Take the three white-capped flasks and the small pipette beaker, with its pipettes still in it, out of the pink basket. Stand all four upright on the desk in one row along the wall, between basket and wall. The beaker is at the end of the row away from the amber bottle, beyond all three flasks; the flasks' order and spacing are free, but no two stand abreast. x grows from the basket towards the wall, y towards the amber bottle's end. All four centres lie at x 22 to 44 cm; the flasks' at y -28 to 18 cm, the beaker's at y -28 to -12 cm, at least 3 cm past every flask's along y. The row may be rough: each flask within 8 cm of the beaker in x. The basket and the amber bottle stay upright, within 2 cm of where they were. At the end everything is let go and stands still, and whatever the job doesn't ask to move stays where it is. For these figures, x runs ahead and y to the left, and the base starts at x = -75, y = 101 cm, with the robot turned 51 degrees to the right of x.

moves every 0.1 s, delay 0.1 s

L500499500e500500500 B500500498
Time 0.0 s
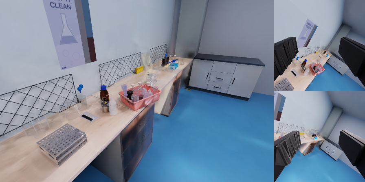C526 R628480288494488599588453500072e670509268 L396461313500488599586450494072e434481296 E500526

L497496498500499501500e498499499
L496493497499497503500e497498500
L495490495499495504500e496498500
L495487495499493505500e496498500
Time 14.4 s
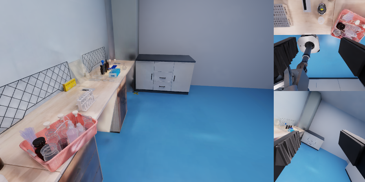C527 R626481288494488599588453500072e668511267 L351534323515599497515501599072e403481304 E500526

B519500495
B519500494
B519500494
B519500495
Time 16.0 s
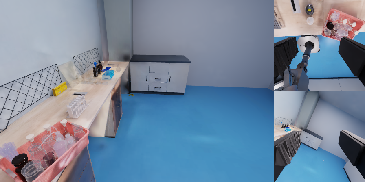C526 R627483291493488599588453500072e670513272 L352537324515599497514501599072e404484306 E500526

B519500494
B519500494
B519500495
B519500495
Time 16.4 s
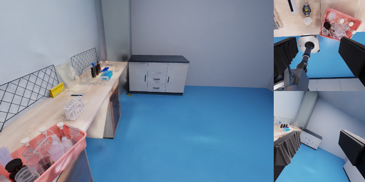C526 R628483290493488599588453500072e671513270 L353537323515599497514501599072e405484304 E500526

B519500495
B519500495
B519500494
B519500494
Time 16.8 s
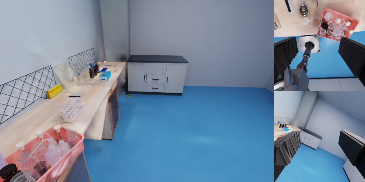C526 R629485292494488599588453500072e672514271 L354538327515599497515501599072e406485308 E500526

B520500494
B520500494
B520500495
B519500495
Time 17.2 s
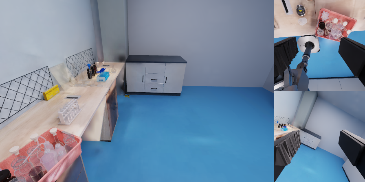C526 R630481292493488599588453500072e673511272 L355534325515599497515501599072e407482306 E500526

B519500495
B519500495
B519500494
B519500494
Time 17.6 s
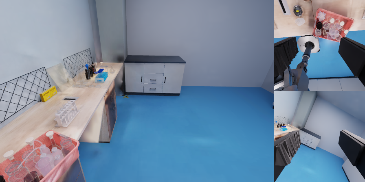C526 R630481288495488599588453499072e673510267 L356534326515599496516501599072e407481306 E500526

B519500494
B519500495
B519500495
B519500495
